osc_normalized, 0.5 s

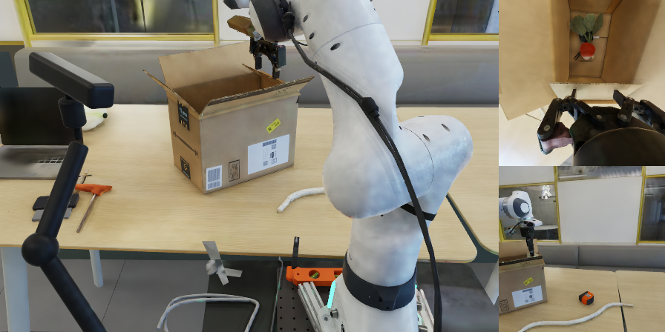R 722 204 296, 5 0 -100, 80 60 4, 88. Camera -547 189 728, 86 5 -51, 5 -100 0

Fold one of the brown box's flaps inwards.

[-0.019, 0.024, -0.239, -0.011, 0.026, 0.001, -1.00]
